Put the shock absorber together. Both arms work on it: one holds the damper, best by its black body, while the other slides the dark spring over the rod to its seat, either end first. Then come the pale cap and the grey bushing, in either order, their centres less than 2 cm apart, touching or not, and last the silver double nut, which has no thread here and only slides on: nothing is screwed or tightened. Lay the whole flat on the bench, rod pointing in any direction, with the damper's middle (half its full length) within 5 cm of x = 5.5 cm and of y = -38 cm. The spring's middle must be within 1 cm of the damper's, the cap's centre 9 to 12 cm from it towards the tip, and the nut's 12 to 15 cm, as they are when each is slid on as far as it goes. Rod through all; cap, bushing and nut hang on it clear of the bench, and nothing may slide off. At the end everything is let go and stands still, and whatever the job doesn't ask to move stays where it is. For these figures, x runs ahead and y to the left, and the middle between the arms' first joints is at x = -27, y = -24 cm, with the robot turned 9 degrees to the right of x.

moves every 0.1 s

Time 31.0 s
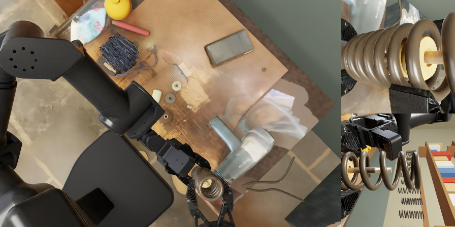C584 R520704232482499598598499518059e490712095 L523739228563560451439500421037e429648300

R501513500 L501507498
R500509500 L500506498500501500536
R500503500 L500503498500501500536
L499503499500500500532
L496505498500500501515
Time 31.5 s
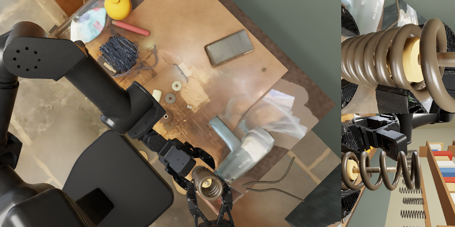C584 R520706232482500598598500518059e489713095 L525739228564559451439501421069e429649300

L496506498
L496506499
L496506499
L496506499
L496511499499500500500
L496517499498500498500
L495523500497500498500
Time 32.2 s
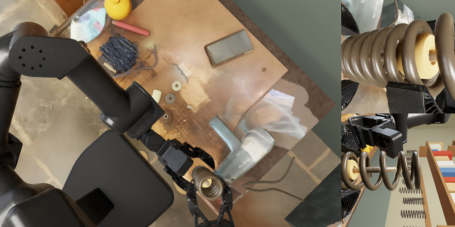C584 R520707232482499598598500518059e489713095 L525741227566555449438502421071e430653301

L495523500497500499500e499529511
L495523501497500499500e498529510
L496521500497500498500
L496521499497500498500
L496517499
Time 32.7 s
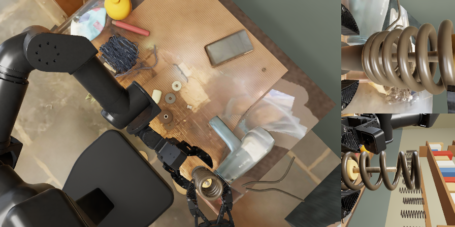C584 R520707232482499598598500518059e489713095 L524749227569549447438501421071e429665305

L495517500498500499500
L496518500497500498500
L495524500496499499500
L495522499497500498500
L495522499497500498500
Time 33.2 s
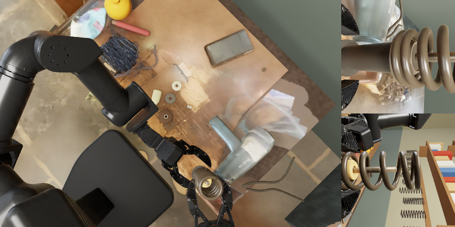C584 R520707232482499598598500518059e489713095 L524755227572541444438501421071e429674306

L496522500497500498500
L495523499497500498500
L495518499
L495512499499500501460
L497505498500500501460
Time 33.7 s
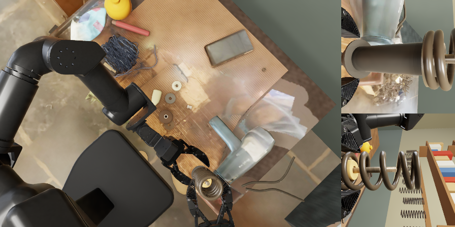C584 R520707232482499598598500518059e489713095 L524760228574537443439501421054e429682306

L496505498500500502460
L497504497500500501460
L497503497500500501464
L497503497500501501464
L497503497500501501464
